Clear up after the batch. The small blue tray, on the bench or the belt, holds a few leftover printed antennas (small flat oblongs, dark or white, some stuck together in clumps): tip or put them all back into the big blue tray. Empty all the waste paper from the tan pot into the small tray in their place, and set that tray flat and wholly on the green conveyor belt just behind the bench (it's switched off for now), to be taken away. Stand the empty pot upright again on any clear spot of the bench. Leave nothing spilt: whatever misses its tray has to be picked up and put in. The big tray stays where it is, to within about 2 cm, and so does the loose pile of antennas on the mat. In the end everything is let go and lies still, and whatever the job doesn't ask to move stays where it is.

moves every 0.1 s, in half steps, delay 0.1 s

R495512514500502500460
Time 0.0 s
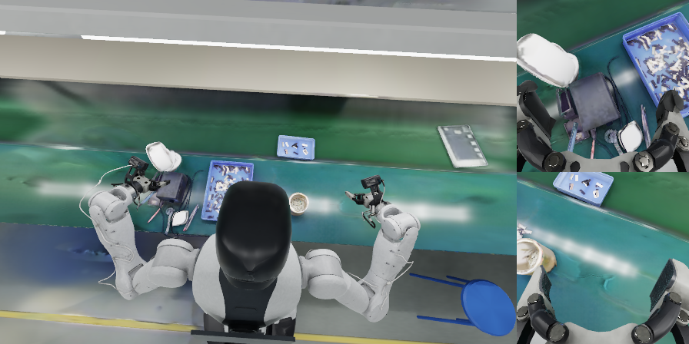C568 R616740333476557578595499531121e609743220 L395736346538558572589499454121e387744236

R490522529498506500460
R477542553496508500460e517486511
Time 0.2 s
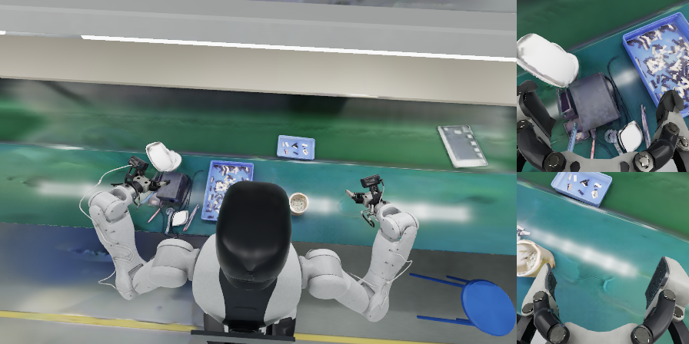C568 R616742335477557579596499529100e609743220 L395736346538558572589499454121e387744236

R470552570498510500460e523482521
R463572580494510500460
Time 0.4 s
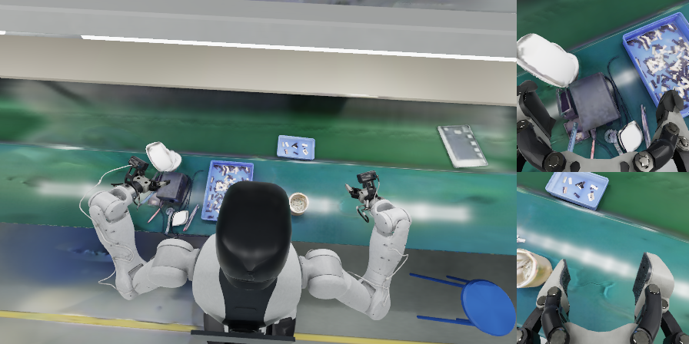C568 R614745341480557579597499525072e611742222 L395736346538558572589499454121e387744236

R459578591494512500469
R458578597494514498484
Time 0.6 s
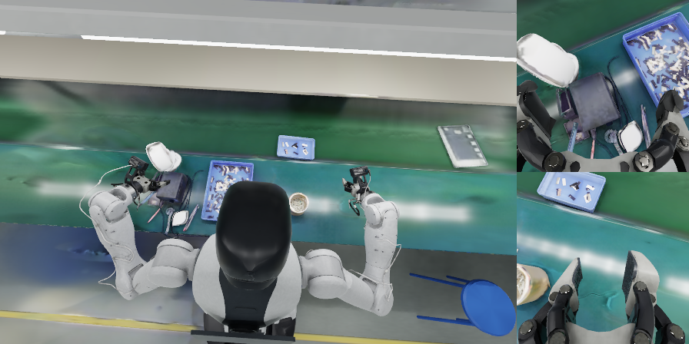C568 R611753349484559579598500520045e614740226 L395736346538558572589499454121e387744236

R458578597494514498494
R460576597494512498500
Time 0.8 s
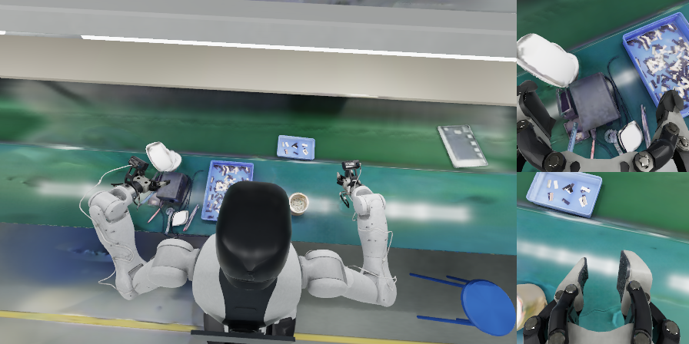C568 R607761359489560579599500514035e617738233 L395736346538558572589499454121e387744236

R460576599494512500500
R460572601496514500500
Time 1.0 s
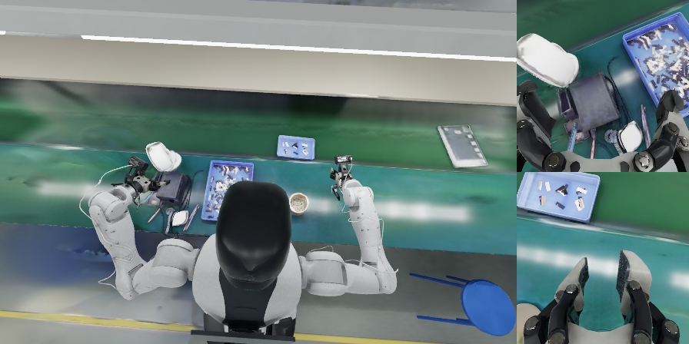C568 R604769368493562578600500509034e617739242 L395736346538558572589499454121e387744236

R456570603498516500500
R454570603496514502500
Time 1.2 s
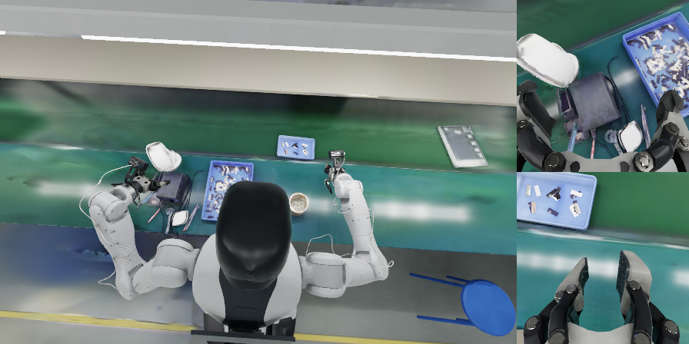C568 R601777378499564577600499503034e613743252 L395736346538558572589499454121e387744236

R454570603496514502500
R462562594496514502500
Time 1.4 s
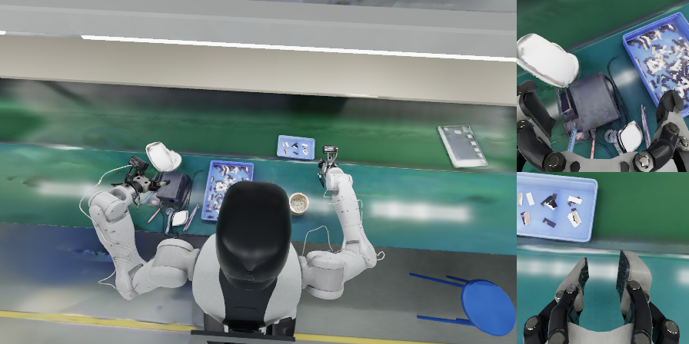C568 R597785388502565576600499497034e607748262 L395736346538558572589499454121e387744236

R463556584496512502500
R476540562498510500500
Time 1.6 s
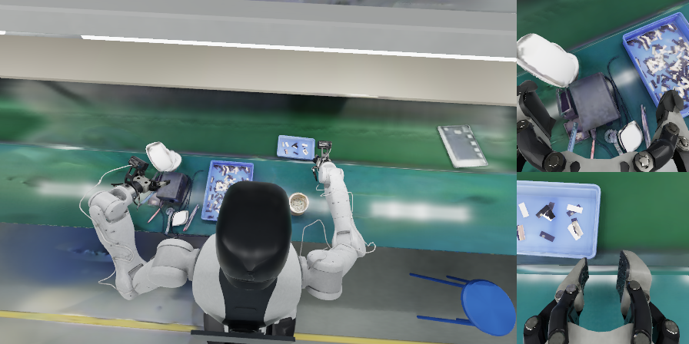C568 R593791397506566575600500493034e600750271 L395736346538558572589499454121e387744236

R481530543498508500500
R491514523
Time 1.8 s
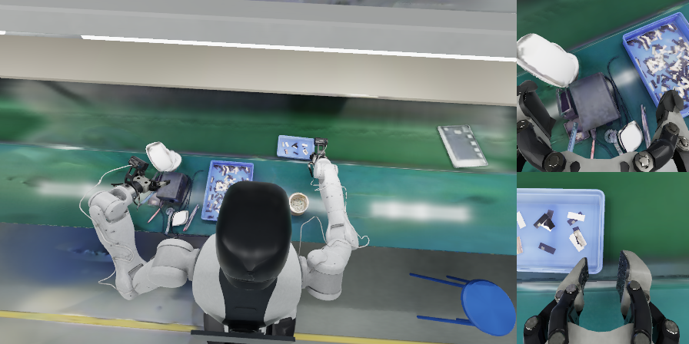C568 R591796403509567574599499489034e594751278 L395736346538558572589499454121e387744236

R494504508
hold
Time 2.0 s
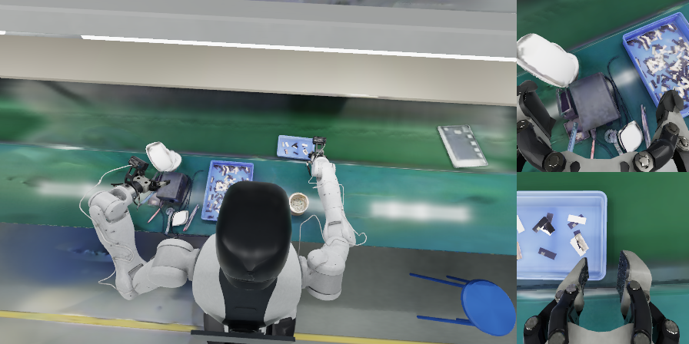C568 R590797404509567574599500488034e593751279 L395736346538558572589499454121e387744236

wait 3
R500512508
R501526514
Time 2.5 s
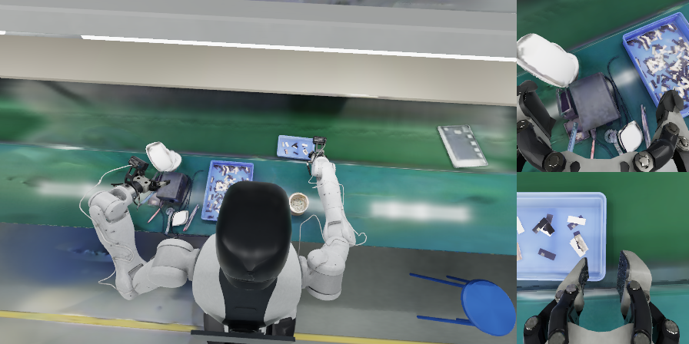C568 R590797404509567574599500488034e592751280 L395736346538558572589499454121e387744236

R501542518
R501550522
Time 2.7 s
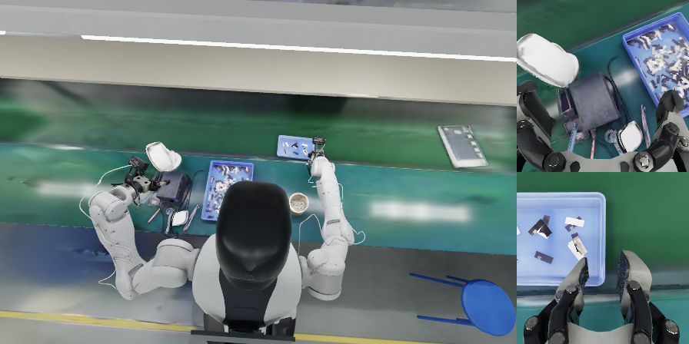C568 R591800406509567574599499488034e591751281 L395736346538558572589499454121e387744236

R501546520
R499538516
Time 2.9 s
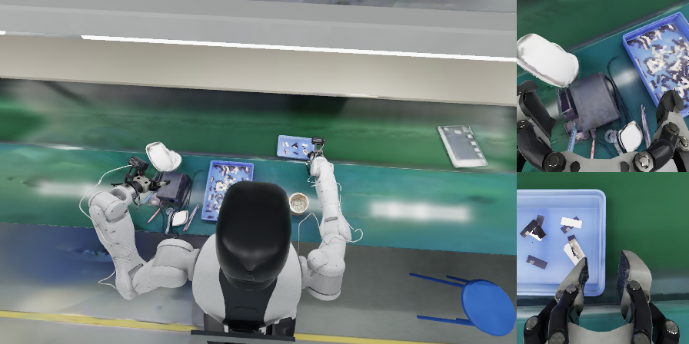C568 R591805408509567574599499488034e588751284 L395736346538558572589499454121e387744236

R501524510500500500491
R500518506500500500491
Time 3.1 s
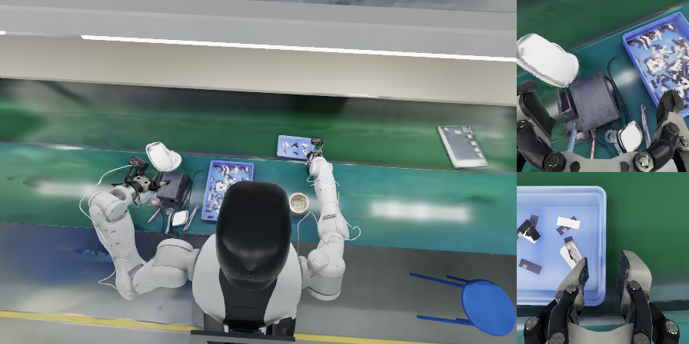C568 R591808410509567574599499488033e586750286 L395736346538558572589499454121e387744236

R500508504500500500469
R498504502500500500473
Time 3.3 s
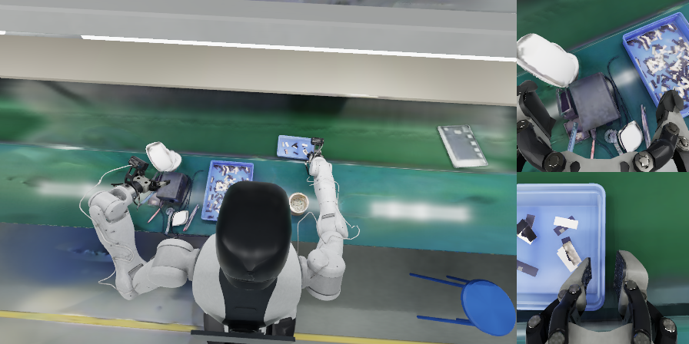C568 R591809410510567574599499488021e585750287 L395736346538558572589499454121e387744236

R498500500500500500485
R498502500500500500494
